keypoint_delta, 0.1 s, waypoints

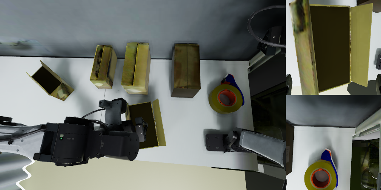R 359 404 261, 1 90 44, 100 0 -3, 98. L -83 508 38, 34 90 27, 92 -38 9, 98. Camera 712, -8 95 28, 100 9 0

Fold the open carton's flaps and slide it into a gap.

L497503493501494510505500501
